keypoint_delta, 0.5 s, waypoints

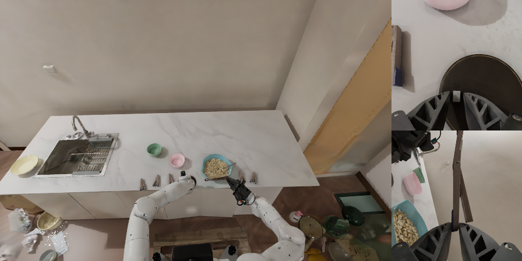R 193 1096 619, -73 -17 67, 32 -94 10, 7. L -101 1233 664, -11 86 51, 97 0 22, 16. Camera 1250, -1 72 69, 100 2 0

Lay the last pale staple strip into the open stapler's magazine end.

R500500500502493501497507499 L500501501496500500505500502
